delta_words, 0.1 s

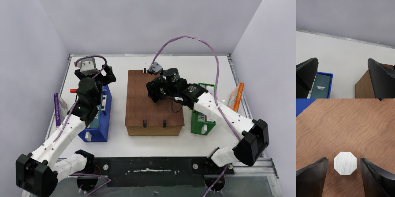R 30 714 470, -59 57 58, 70 0 71, 52. L -214 634 532, -6 0 100, 98 -21 6, 86. Camera 944, 0 86 51, 100 0 0

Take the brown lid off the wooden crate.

R right 2 down 4 near 1 tipaway 0 close 4 L right 0 tipaway 0
